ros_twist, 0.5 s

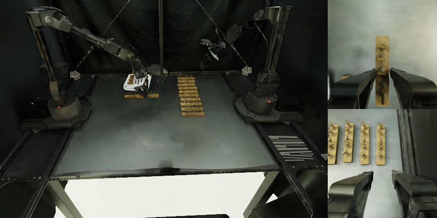R 363 -251 89, 2 64 -77, 100 -3 0, 27. L 82 87 70, 0 -33 -94, -100 4 -2, 22. Camera -696 24 588, 79 -3 -62, -4 -100 -1

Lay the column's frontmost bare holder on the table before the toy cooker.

right_twist: {linear: {x: 0.000, y: 0.000, z: 0.000}, angular: {x: 0.00, y: 0.00, z: 0.00}}
right_gripper: {position: 0.027}
left_twist: {linear: {x: 0.059, y: 0.102, z: -0.002}, angular: {x: 0.00, y: -0.01, z: 0.00}}
left_gripper: {position: 0.000}
